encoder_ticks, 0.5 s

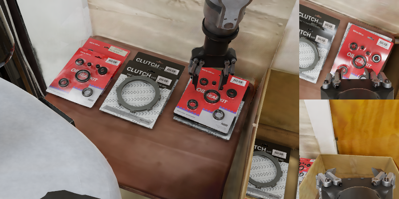R joints -8 -34 -19 110 93 -31 -39, 417 -441 323, 76 32 -57, 39 -92 0, 90. L joints 120 85 -78 -81 138 -2 -64, 480 -27 82, -1 0 -100, 61 -79 0, 53. Camera -19 -247 731, 48 37 -80, 62 -79 0
1958,1661,1834,3302,3102,1690,1606,90,3417,3013,1158,1125,3617,2030,1319,53

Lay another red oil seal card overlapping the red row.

1958,1661,1834,3302,3102,1690,1606,90,3459,3016,1104,1163,3668,2031,1279,54
